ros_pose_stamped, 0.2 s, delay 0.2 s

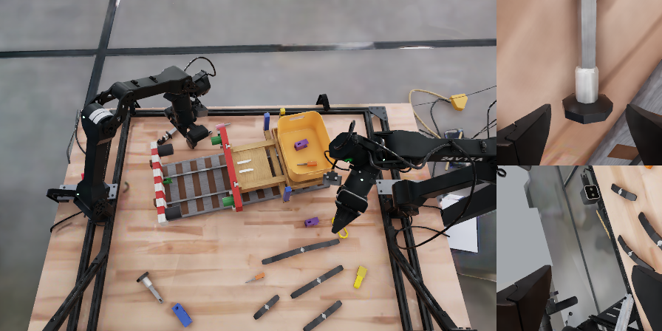R -115 -208 255, -74 44 -50, 42 -27 -87, 57. L 246 198 41, -29 -1 -96, -75 -62 23, 54. Camera -315 -10 1017, 43 1 -90, -1 -100 -1
right_pose: {position: {x: -0.1151, y: -0.2079, z: 0.2545}, orientation: {x: -0.756, y: -0.423, z: 0.250, w: 0.432}}
right_gripper: {position: 0.0573}
left_pose: {position: {x: 0.2458, y: 0.1980, z: 0.0411}, orientation: {x: 0.891, y: -0.430, z: -0.127, w: 0.069}}
left_gripper: {position: 0.0538}

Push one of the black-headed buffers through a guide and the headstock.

right_pose: {position: {x: -0.1153, y: -0.2077, z: 0.2547}, orientation: {x: -0.756, y: -0.423, z: 0.250, w: 0.433}}
right_gripper: {position: 0.0583}
left_pose: {position: {x: 0.2417, y: 0.1970, z: 0.0247}, orientation: {x: 0.891, y: -0.430, z: -0.127, w: 0.069}}
